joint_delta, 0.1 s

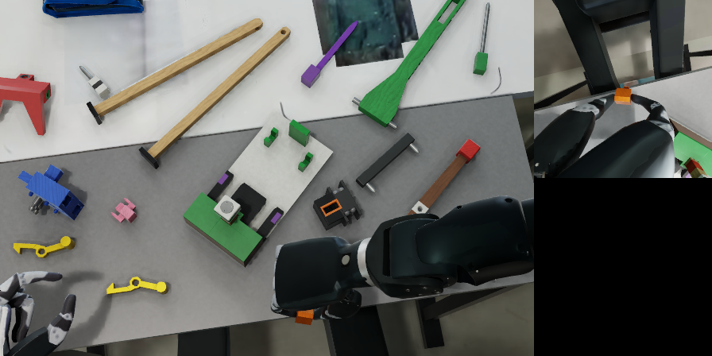R joints -81 -43 98 -29 -4 8 14, 264 -31 74, -20 0 -98, 23 97 -5, 20, tips 20 94 172, 21 134 189, 2 93 123, -16 98 125, -34 101 121. L joints 15 28 12 -23 -2 -13 -8, 319 249 158, 46 -88 -7, 76 36 54, 22, tips 12 93 169, 14 136 180, 20 94 118, 37 92 111, 53 94 119. Camera 182 26 1018, 27 -3 -96, -11 -99 0

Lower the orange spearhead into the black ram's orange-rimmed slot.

R444503554539619518458480t500500500i500500500r500500500 L500500500500500500500504i500500500
